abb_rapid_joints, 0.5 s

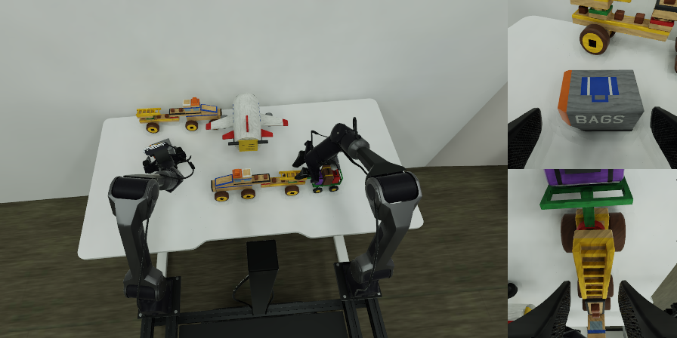R joints 6 107 -70 36 61 78, 344 -161 119, 0 51 -86, -100 2 1, 42. L joints -10 120 -55 -49 -38 25, 490 326 56, 80 32 -51, 38 -93 1, 98. Camera -145 19 1007, 50 -3 -87, -7 -100 -1
T_ROB_R: MoveAbsJ [5.5,106.6,-70.2,36.5,60.8,77.8], vmax, fine, tool0;
T_ROB_R: g_MoveTo 42.3;
T_ROB_L: MoveAbsJ [-9.9,119.7,-55.1,-48.9,-37.7,25.1], vmax, fine, tool0;
T_ROB_L: g_MoveTo 97.6;

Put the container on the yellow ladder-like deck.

T_ROB_R: g_MoveTo 43.2;
T_ROB_L: MoveAbsJ [-9.9,119.8,-56.0,-49.0,-37.5,25.7], vmax, fine, tool0;
T_ROB_L: g_MoveTo 98.5;
